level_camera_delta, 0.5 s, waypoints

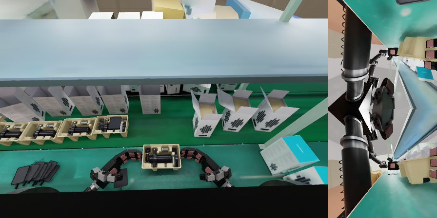R 172 786 187, -58 -75 32, -71 66 26, 117, tips -38 85 166, 69 207 224, 69 230 195, 64 252 166. L -183 786 182, 56 -78 28, -71 -62 -32, 117, tips -32 -92 163, 56 -215 209, 53 -234 178, 51 -256 149. Base. Camera 938, 1 79 61, 100 -1 0

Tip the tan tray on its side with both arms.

R501500474500500500500t500500500i499500500m500500500 L500501473500500500500t500500499i499499501m500500500r500500500 B500500500
